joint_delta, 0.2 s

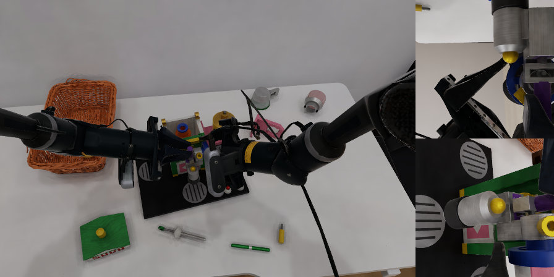R joints 27 120 -47 -25 -35 -58, 378 -48 153, 55 58 -60, 68 11 73, 59. L joints -15 132 -71 -91 55 -35, 377 4 165, 5 -89 -45, 100 4 4, 21. Camera 8 -5 695, 60 -7 -80, -11 -99 0

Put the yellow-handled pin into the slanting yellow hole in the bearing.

R490472530487497505499 L520480520514511498501
